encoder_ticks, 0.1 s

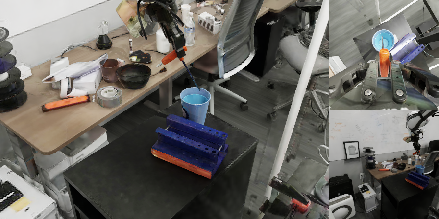R joints 11 14 -16 -107 -16 110 122, 562 -106 291, -18 -30 -94, -87 49 1, 19. Camera 46 548 739, 52 -60 -61, -76 -65 0
2178,2212,1868,829,1866,3302,3436,19

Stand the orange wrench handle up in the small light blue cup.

2173,2238,1869,795,1870,3358,3440,0
